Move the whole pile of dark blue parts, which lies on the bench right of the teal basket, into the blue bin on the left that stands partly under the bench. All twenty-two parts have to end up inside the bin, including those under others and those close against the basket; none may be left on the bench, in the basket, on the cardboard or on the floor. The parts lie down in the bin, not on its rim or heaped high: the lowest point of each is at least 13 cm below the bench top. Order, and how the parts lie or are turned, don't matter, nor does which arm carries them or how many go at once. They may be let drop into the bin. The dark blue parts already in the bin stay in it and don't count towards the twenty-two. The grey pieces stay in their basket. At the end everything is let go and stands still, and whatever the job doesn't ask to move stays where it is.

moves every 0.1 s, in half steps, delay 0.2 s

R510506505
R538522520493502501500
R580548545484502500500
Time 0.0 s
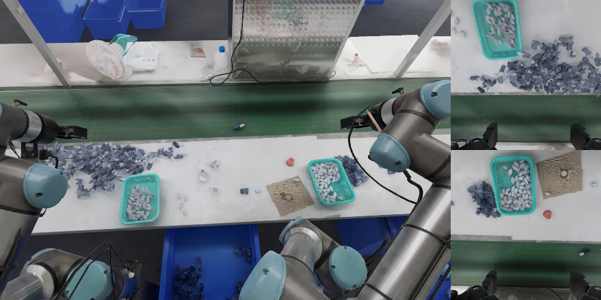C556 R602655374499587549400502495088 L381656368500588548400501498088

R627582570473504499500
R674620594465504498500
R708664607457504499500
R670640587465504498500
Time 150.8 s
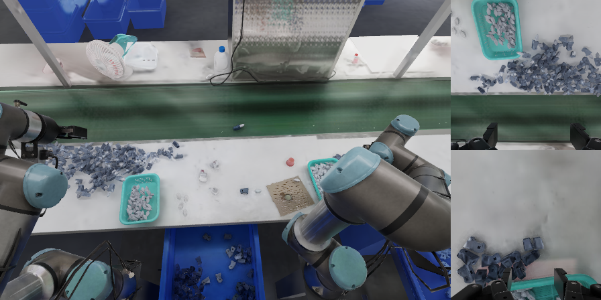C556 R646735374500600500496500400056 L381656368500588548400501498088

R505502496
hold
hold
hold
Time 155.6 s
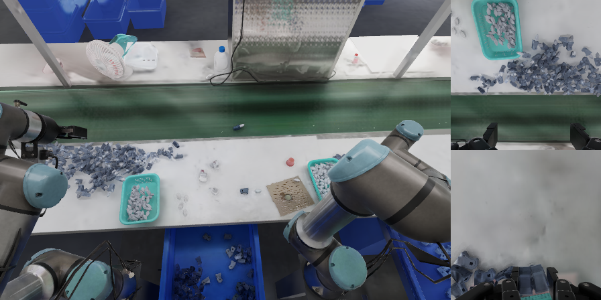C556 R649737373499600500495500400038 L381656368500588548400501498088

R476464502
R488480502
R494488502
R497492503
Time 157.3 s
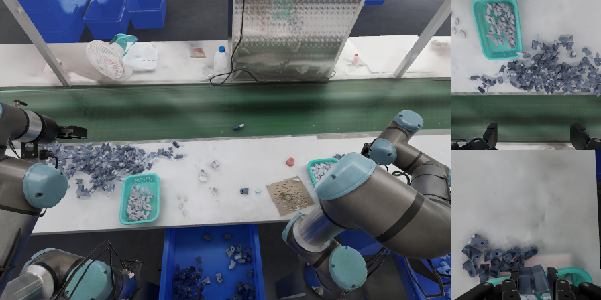C556 R641730376500600500499500400038 L381656368500588548400501498088

R283530550500450500490
R247534541500442500490
R296526525500454500490
R276530511500448500490
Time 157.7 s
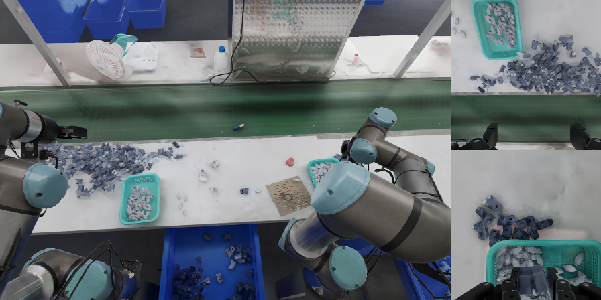C556 R619733382500600500516500401038 L381656368500588548400501498088

R254532490500444500490
R301526487500454500490
R272530465500446500490
R251534440500440500490
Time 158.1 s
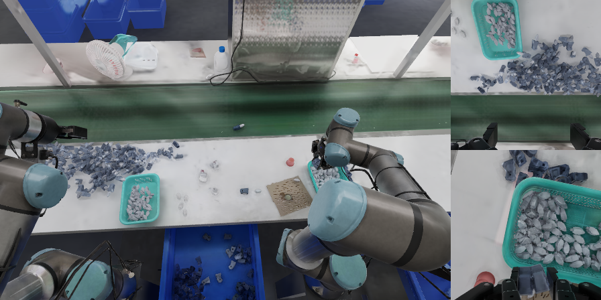C556 R592737384500600500537500407038 L381656368500588548400501498088

R299528445500452500490
R276530417500444500490
R267534388500438500490
R314526403500450500490
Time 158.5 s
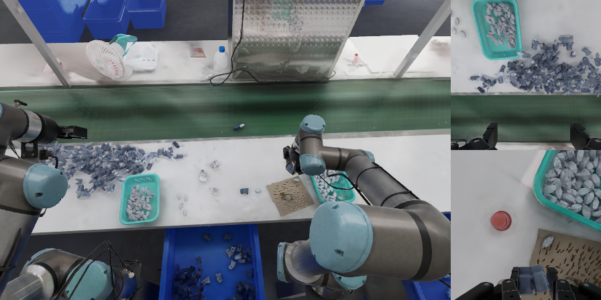C556 R565740378500600500557500418038 L381656368500588548400501498088

R302530374499444498490
R301532348499440498490
R345526372500452500490
R343528347500446500490
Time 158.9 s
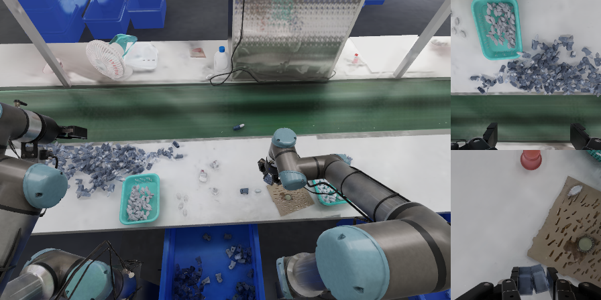C556 R541744365500600500574500433038 L381656368500588548400501498088

R350530328500444500490
R353530307500440500490
R364530293500438500490
R384530294500442500490
